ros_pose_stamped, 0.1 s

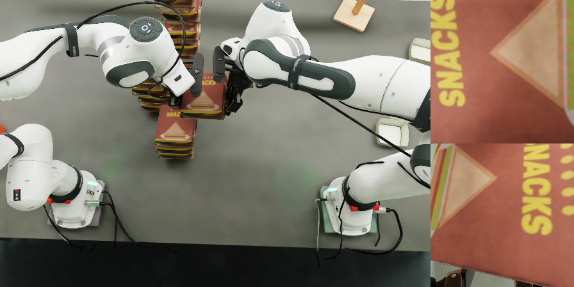R 214 -44 342, -33 31 -89, 94 5 -33, 46. L 248 100 338, 4 -13 -99, -100 4 -5, 60. Camera -222 -20 1242, 33 1 -94, 3 -100 0
right_pose: {position: {x: 0.2141, y: -0.0443, z: 0.3422}, orientation: {x: -0.690, y: -0.686, z: 0.008, w: 0.229}}
right_gripper: {position: 0.0460}
left_pose: {position: {x: 0.2477, y: 0.1002, z: 0.3376}, orientation: {x: 0.691, y: -0.720, z: 0.062, w: 0.030}}
left_gripper: {position: 0.0604}

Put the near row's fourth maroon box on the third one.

right_pose: {position: {x: 0.2176, y: 0.0039, z: 0.3338}, orientation: {x: -0.687, y: -0.685, z: 0.004, w: 0.244}}
right_gripper: {position: 0.0458}
left_pose: {position: {x: 0.2311, y: 0.1391, z: 0.3336}, orientation: {x: 0.690, y: -0.720, z: 0.072, w: 0.035}}
left_gripper: {position: 0.0602}
